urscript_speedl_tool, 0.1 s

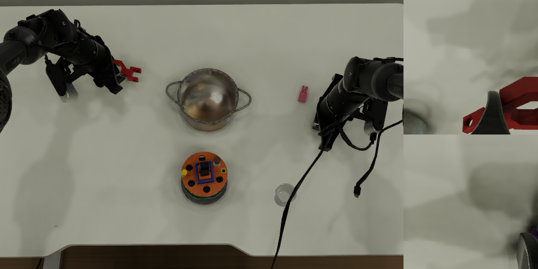R 253 872 370, -12 99 3, -27 0 -96, 11. L -189 829 475, 32 93 19, -54 1 84, 46. Camera 885, 0 93 37, 100 0 0

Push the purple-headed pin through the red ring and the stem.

speedl(in_tool([0.003, -0.003, -0.011, 0.02, -0.01, 0.04]), a=5) # right
rq_move(253) # right
speedl(in_tool([0.000, 0.000, 0.000, 0.00, 0.00, 0.00]), a=5) # left
rq_move(153) # left
